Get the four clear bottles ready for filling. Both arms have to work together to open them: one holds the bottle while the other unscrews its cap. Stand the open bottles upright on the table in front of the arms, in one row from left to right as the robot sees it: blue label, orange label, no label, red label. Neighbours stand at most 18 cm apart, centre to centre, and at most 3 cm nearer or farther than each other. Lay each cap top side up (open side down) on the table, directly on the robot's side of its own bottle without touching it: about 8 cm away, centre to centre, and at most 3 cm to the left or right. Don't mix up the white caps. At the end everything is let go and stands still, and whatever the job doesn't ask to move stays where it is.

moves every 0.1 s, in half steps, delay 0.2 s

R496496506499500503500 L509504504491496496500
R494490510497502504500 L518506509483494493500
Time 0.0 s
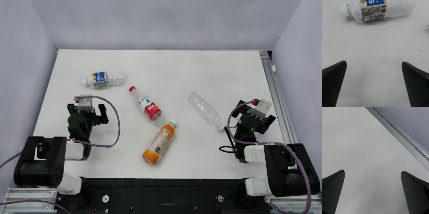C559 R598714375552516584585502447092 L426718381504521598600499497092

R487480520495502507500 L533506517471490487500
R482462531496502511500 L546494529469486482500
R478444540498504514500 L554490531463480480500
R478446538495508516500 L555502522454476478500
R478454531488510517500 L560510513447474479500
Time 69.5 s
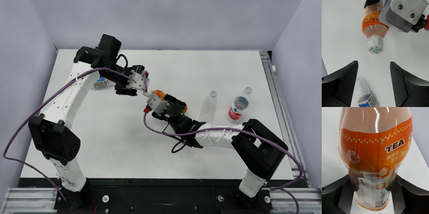C559 R507711382463535586557436550054 L480677379569572504469535412054

R497488504 L502508504
R497488504 L502508504
R498490501 L502508504
R500494500 L502508504
L503508501
L501508502
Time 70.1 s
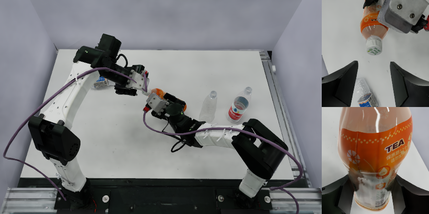C559 R507709383463534587558436550054 L480677379569572504469535412054

L501508502
L513526509
L525546514
L534554514
L537556511
R502504499 L526540512
R502506499 L517524512
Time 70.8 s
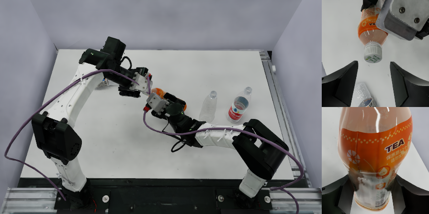C559 R507709383463533587558436550054 L484683379569572502466535412054

R502506499 L507514510
R502504499 L501512506
R499504498 L499514503
R499504498 L497514499496496500500
L497516499496496500500
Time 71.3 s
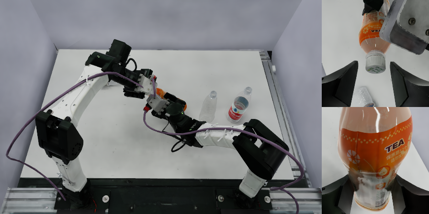C559 R507709383463533587558436550054 L487684381570571504467537413054

L497516499496496500500
L497512499496496500460
L498502501498498501460
L498498501500498500460
L498498501500498500473
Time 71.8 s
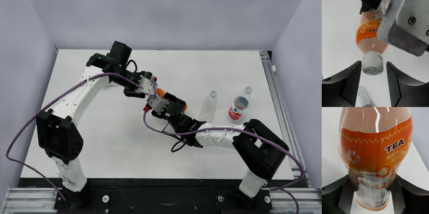C559 R507709383463534587558436550054 L487686381570572503468535412029

L498498501500498500473
L498498501500500500473
R500502500 L498498501469468495490
R502504499 L499498503437436494490
R502504499 L499496503408408490490
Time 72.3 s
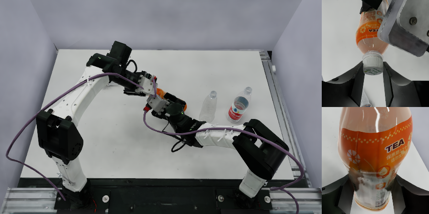C559 R507709383463534586558436550054 L487686381570572503474530408029

R503502501 L503494501392394489490
L500492500385386488490
R501500502 L496490497379382486490
R501500502 L496490497379380486490
L495490498379380486490
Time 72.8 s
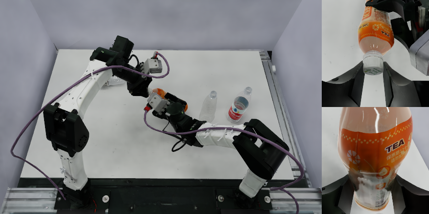C559 R508710383464535587558436550054 L487687382571570503527477406029

R500502500 L495490498379382486490
R500502500 L497492499379382486490
R502502499 L499494498377384487490
R502504499 L502496499377384485490
R502504499 L504500498377384485490
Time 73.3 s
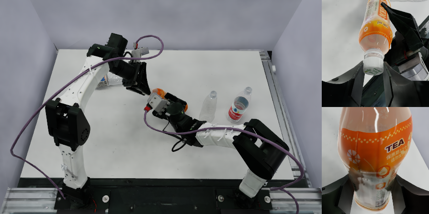C559 R508710383464535586558436550054 L485687382572569507569430479029

L502500499378382484490
R501500502 L496488500414414489490
R500496504505498506490 L489474501450446494490
R501494506508500507490 L484464499479474497490
R504498504505500506490 L479464497492488497490
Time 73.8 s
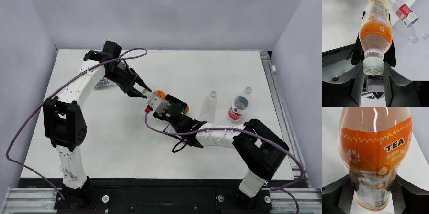C559 R509712382464537586557436551054 L485689381572569507551441562029

R506502504504500504490 L473462495497494499490
R506504504 L474462497
R509504504 L474462497
R513508505 L472462498505498502490
R513512505 L475462495507500501490
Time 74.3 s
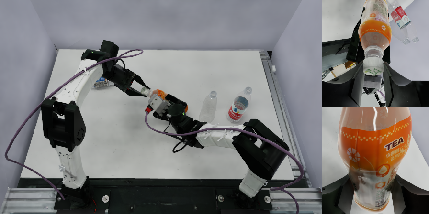C559 R508711383463535586558436551054 L484687381572569506547444568029

R513516500 L480462492507502501490
R514522497 L485464492509504500490
R513524496 L489466492509504500490
R513524496497500495490 L490466494511506499490
R512524496497500495490 L492468493511504499490
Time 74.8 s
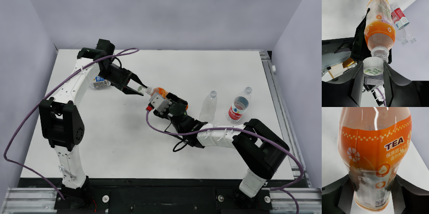C559 R509709384463531587560437549054 L481686381572569507546446570029

R512524496497500495490 L492468493511504499490
R510522497497498495490 L493472495509504500490
R505516497 L495476494507504501490
R502512499 L498484496506502499490
R499508498 L498494496
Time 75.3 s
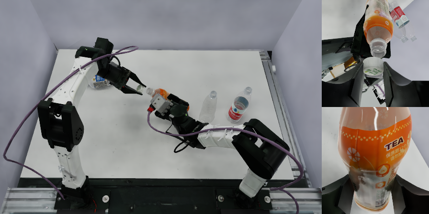C559 R510711383463532587560436549054 L480683381572569508547443567029

R497506499
R499504498 L500510500
L500512500
L500512500
L500512500
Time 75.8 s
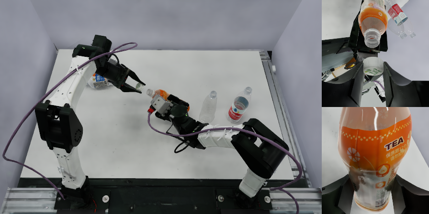C559 R510712383463533587559436550054 L480681380572569509547441565029

L501512502
L501508502
L502506504
L502504504
L502502504
L502502504
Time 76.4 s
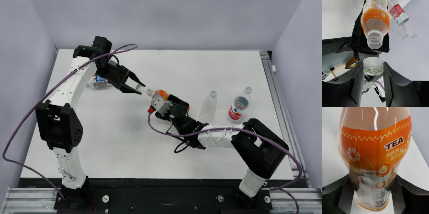C559 R510712383463533587559436550054 L480682380572569508548442566029

hold
hold
hold
R506508481497506508490 L487506493497498508490
R514514462496512515490 L477508485497498517490
R523508442498518528490 L489530474495498531490
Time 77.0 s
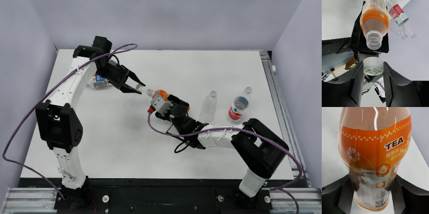C559 R510713383463533587558436550054 L480682380572569509548442566029

R522486431502524539490 L504548462492498542490
R519456439508526547490 L527562455492500546490
R521440452512528550490 L545564451492500546490
R525444461512528547490 L550560457495500543490
R532456462511528544490 L547558468499496543490
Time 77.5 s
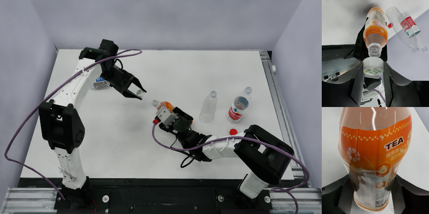C559 R515717370465532588569445547054 L483691375557582504559455568029

R537464462508526543490 L547562477501494542490
R539464463508524543490 L547572479499492543490
R530464476507522537490 L534564488497492535490
R529466477508520534490 L532570488497492535490
R530470476508520534490 L535568489500492536490
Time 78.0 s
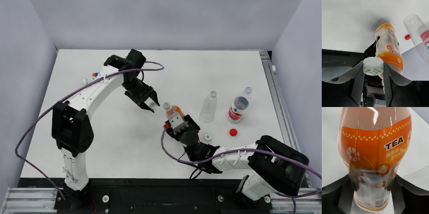C559 R521714362470523592583458538054 L495700368539592502568470567029

R541478466506520535490 L546570484501492538490
R534476474506518530490 L540554487502494530490
R533474477507520532490 L543550488503494528490
R531476478507520532490 L539546494507494528490
R539484470506522530490 L546552493508494530490
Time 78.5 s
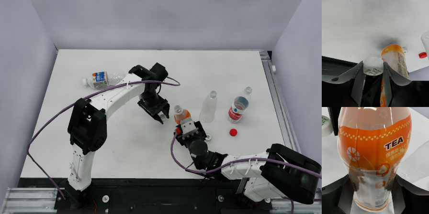C559 R526711357474517595590470531054 L503713362522597498572485567029

R533484477504518527490 L536544491506496526490
R532482480505520529490 L534552483504496525490
R534484479506522530490 L529554486504494525490
R533490477504522527490 L529550490505494524490
R531490482505524529490 L516558496505496520490
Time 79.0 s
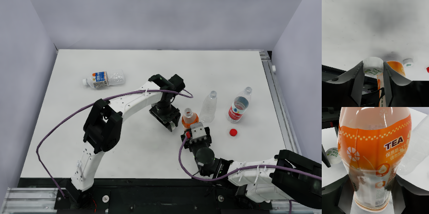C559 R531710352479511597595481523054 L512723359510599499573493568029

R528484493504526531490 L508560498506498513490
R524486499504526530490 L498552505506496508490
R521490503504526527490 L492554506506498508490
R520494504504522522490 L491548504504498509490
R516498505503520519490 L491544504504498509490
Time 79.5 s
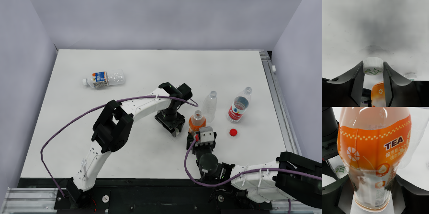C559 R535709350488506599599495512054 L515733358506600500572496569029

R513496505504518516490 L490534503503498510490
R513496503505516515490 L489524501503498510490
R513496503505516511490 L488516499503500510523
R512496501504514509490 L487512497501500511523
R510492502504512507490 L486500498501500511521
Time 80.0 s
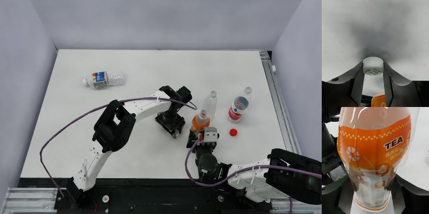C559 R537709351496504600600502504054 L516736359506600502572494569029

R508494503504508504490 L485486496501500511500
R501496511503506501490 L486458498501500511500
R495498518503506496490 L487428497501500511500
R478494538502504495490 L470414515502496508500
R459486556 L447416528504492507500
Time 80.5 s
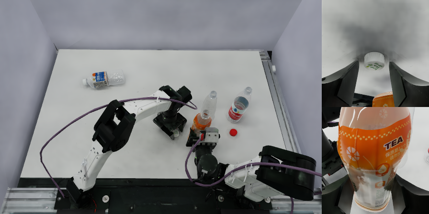C559 R537709351499502600600504501054 L516733359506600501572495569051

R449478559 L435436526501492511500
R438476564503496501490 L423436538502488508500
R437482567504494498490 L426434544507490505500
R433486576503494496490 L425432546508490503500
R431490581502494495490 L422432550511490504500
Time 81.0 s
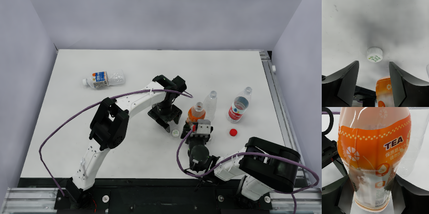C559 R531707361502501600600503498054 L508727365504600500566497575051

R431486581503494496490 L420438551511488504500
R437488576503494496490 L427446545511490504500
R445498570501494493490 L426450548511488504500
R451506562500492491490 L425452551512486505500
R461506551498494492490 L435454544512488505500
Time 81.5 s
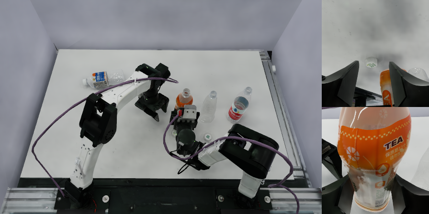C559 R520706375501499600600503499054 L495721376506600504557494582051

R472514534499494494490 L430456548513484505505
R483520520498496496490 L430452553515484504505
R488520512 L440452545515486504500
R490518512 L435452554518482505507
R492512511 L435454559520480504507
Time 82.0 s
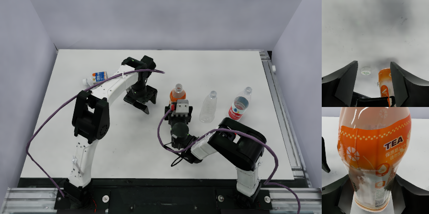C559 R516711380498501600600498502054 L483720384505600506546493588055

R492506511 L447454551520484504505
R492508511 L441454561521480503506
R494508510 L436454565521476503506
R494506510 L449454559521480503505
R494506510 L441458565521476503507
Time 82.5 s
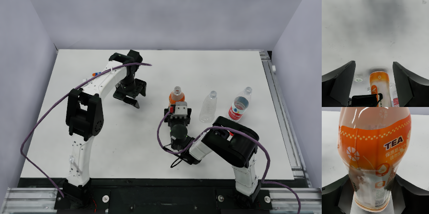C559 R516715381498501600600498502054 L473719392504599510536489593066

R494506510 L437464567521474503506
R494504510 L450466556518480505500
R496506509 L442470562520476504507
R496506509 L439476566518474505507
R496506509 L452484553515478504505
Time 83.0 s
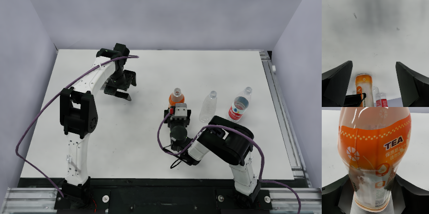C559 R516717381498500600600499502054 L463716402503598519523481595074

R496504509 L442488558513476505507
R495504507 L437496562513474505506
R497502508499500498514 L430498570515472504510
R497502508499500498513 L424500576515468504507
R496500509499500498538 L426498570515468504506
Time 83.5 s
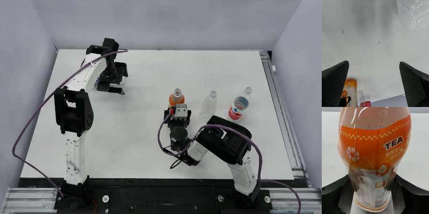C559 R515717381498499600600500502054 L453715411502597526509474596086

R496500506499500498527 L432496570516470505500
R496492487499500498519 L439496562515474504500
R494486465 L444494559515476504500
R496478451 L454494547513480505500
R499470445 L467494537510484506500
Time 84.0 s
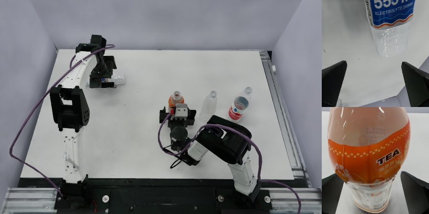C559 R515717381498499600600500502091 L442716421499595532493468595091

R505464451 L478492527508490507500
R510466462 L483492524507492505500
R514478466498506496500 L483494520505494506500
R513488469497506495500 L483494520505494506500
R513490471497506495500 L482494518505494506500
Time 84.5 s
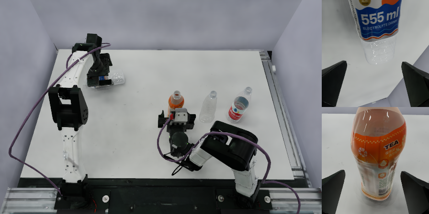C559 R514712373496498600600502504091 L439716424498594534488466593091

R512488474497504495500 L482494518505494506500
R512488474497504495500 L482494518505494506500
R512486474498504496500 L482494518505494506500
R510488479 L484494517505494506500
R510494484497504495500 L486494516505494506500
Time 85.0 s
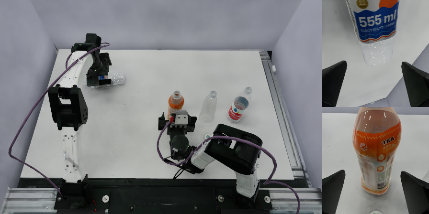C559 R514710370496498600600501504091 L438716424497594535487465593091

R512498488497504495500 L487494515504494507500
R510498488497504495500 L487494515504494507500
R510496488 L487494511504496507500
R510496488 L492498502
R509496491 L495502498
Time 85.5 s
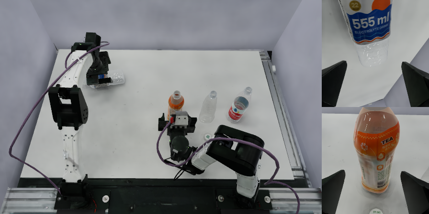C559 R514710369497499600600500503091 L437715427495593537485463592091

R506498495 L498500496
R504502498
R502504499
hold
hold
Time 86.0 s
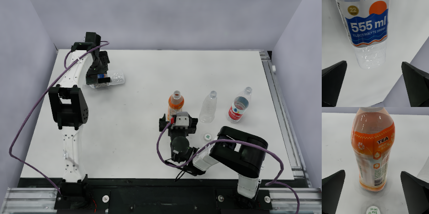C559 R516710368498499600600499502091 L436715427493593537485462591091

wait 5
R500494487499496503500 L507530501499498498500
R505490473497492504500 L511560504499496498500
R501480466496488506500 L510580511
R495470467496486509500 L504580527504496498500
R484466472493484513500 L503560538509496500500
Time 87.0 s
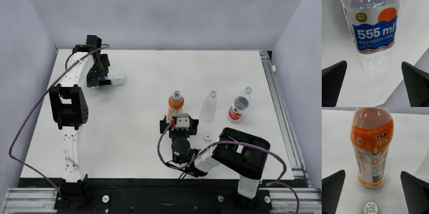C559 R517709364496500600600498504091 L436723425493594533484466593091

R479472472489480510500 L503560537507498501500
R471474474486478507500 L503548523
R465478475485476505500 L503534514
R458480478482476504500 L503524510
R451474482481476507500 L502520508
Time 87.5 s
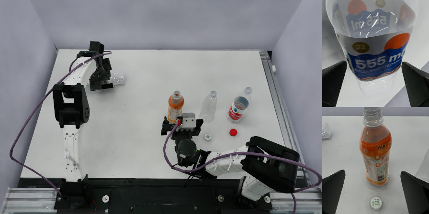C559 R516699359487502599599506512091 L436730429493593536482463591091

R443464488483476511500 L502520504500500500482
R441460489482476513500 L501518502498500501482
R441464494481476512500 L503520501498500501465
R442466495479476512500 L503516501498500501477
R443466502479476512500 L503508501500500500460
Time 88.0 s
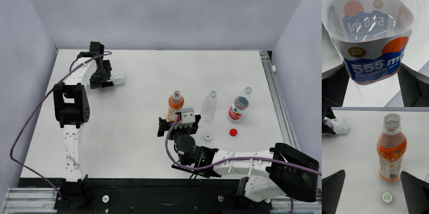C559 R509693357475510596596512524091 L436731430493593536482463591068

R445464507478478515500 L503506501500500500460
R448466512478480515500 L504484494500500500460
R453466519478482515500 L506462486498500501460
R455470522478482515500 L507444474502510513490
R456476524477482516500 L509426464504518522490
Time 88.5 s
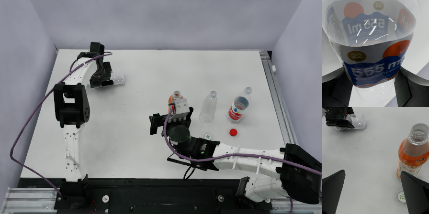C559 R500687357463518591592520534091 L436731430493593537482463591059

R457482526476482514493 L508414454508528534490
R457488526475482512493 L508402454512536541490
R459490525475484512492 L503400456516540546490
R461488524473484513500 L498406461520540546490
R464484522473484513495 L496416460521540547490
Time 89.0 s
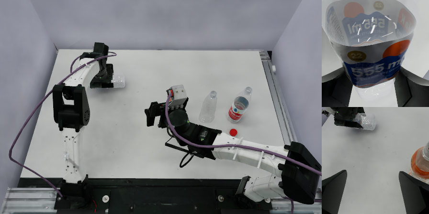C559 R495683361454526585587530538084 L439724421483591538500462592059

R469484522473486513500 L495420462521540547490
R471482519473486513494 L497420466524540548490
R474484515473486513500 L497420468524542548490
R478484513472486512494 L498422465525540550490
R481482512472486512500 L497422466527540549490
